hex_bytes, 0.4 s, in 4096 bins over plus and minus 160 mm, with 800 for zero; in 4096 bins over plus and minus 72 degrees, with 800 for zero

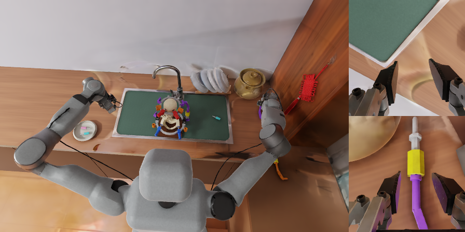R 628 1169 867, 25 76 60, 92 -1 -39, 42. L -372 985 726, -5 90 43, -80 22 -56, 38. Camera 1227, 0 84 55, 100 0 0

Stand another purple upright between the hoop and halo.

80780983B80080080092B8008008008008008009C8
